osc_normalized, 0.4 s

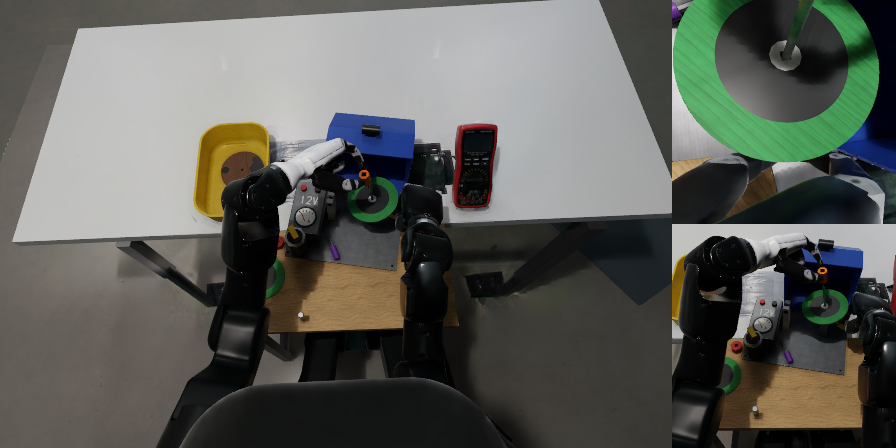R 531 -115 56, 25 29 -92, 95 -24 18, 0, tips -6 97 165, -6 127 173, -16 96 119, -34 97 119, -51 98 109. L 527 -40 212, -14 -76 -63, 98 -21 3, 17, tips -13 97 169, -14 141 176, 1 103 122, 22 107 121, 38 109 117. Camera 154 -11 853, 40 3 -91, -2 -100 -5

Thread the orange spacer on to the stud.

[0.000, 0.000, 0.000, 0.000, 0.000, 0.000, 1.00, 0.000, 0.000, 0.000, 0.000, 0.000, 0.000, 0.000, 0.000, 0.000, 0.000, 0.000, 0.000, 0.000, 0.000, 0.000, 0.034, -0.014, -0.063, -0.009, 0.011, 0.017, 0.99, 0.000, 0.000, 0.000, 0.000, 0.000, 0.000, 0.000, 0.000, 0.000, 0.000, 0.000, 0.000, 0.000, 0.000, 0.000]
